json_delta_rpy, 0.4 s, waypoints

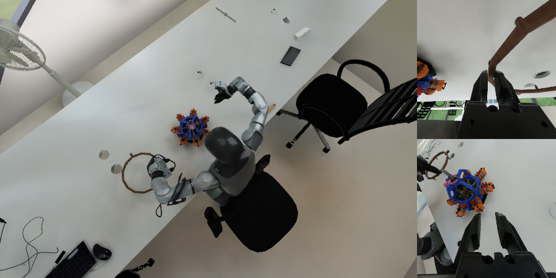R 324 -222 152, 31 69 -65, 66 -65 -38, 24. L 291 245 78, 39 -1 -92, 12 99 3, 11. Camera -76 196 1235, 23 -20 -95, -68 -74 -1

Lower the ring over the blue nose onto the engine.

{"right": {"position": {"x": 0.2, "y": -0.1, "z": 0.2}, "rotation": {"roll": 0.1, "pitch": 0.0, "yaw": -0.1}}, "left": {"position": {"x": -17.1, "y": -78.7, "z": 125.4}, "rotation": {"roll": -1.3, "pitch": 0.2, "yaw": -16.6}, "grip": 0.00}}
